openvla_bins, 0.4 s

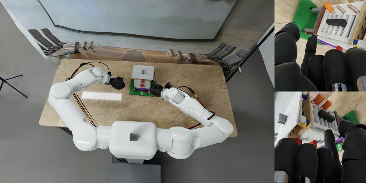R 155 -40 1260, 27 -31 91, 96 2 -28, 18, tips 11 -132 185, 12 -160 186, -3 -130 114, 11 -124 105, 25 -126 96. L -129 -65 1313, 8 -6 99, 96 28 -6, 24, tips -14 140 200, -13 162 187, -25 138 99, -4 131 97, 12 130 94. Camera 1308, -1 -47 -88

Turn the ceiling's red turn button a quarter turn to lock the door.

139 127 129 126 129 127 55 128 128 128 128 128 128 128 128 128 128 128 128 128 128 128 128 128 128 128 128 128 65 128 128 128 128 128 128 128 128 128 128 128 128 128 128 128
